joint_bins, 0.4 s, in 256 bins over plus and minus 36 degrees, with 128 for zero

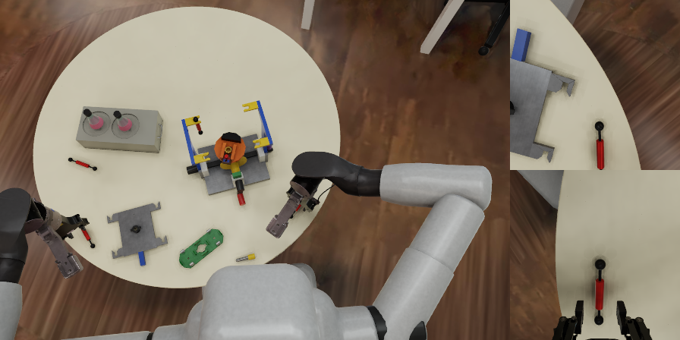R joints 98 41 -121 -111 7 20 61, 336 -149 57, 0 0 -100, 69 72 0, 37. L joints 1 84 10 -90 23 -57 -70, 323 501 83, 1 0 -100, -48 87 -1, 32. Camera 63 -4 1176, 33 -2 -94, -11 -99 -2

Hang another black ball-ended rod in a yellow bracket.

128 128 128 128 128 128 128 135 95 126 160 134 129 126 128 114
